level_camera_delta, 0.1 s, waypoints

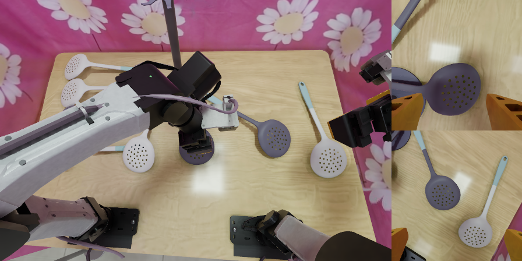R 299 357 162, -22 89 40, 89 2 46, 94. L 10 479 169, 36 93 2, 10 -2 -99, 61. Camera 614, -3 94 34, 100 3 0

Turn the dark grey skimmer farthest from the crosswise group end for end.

R500500500500501499500 L545508506501529497499
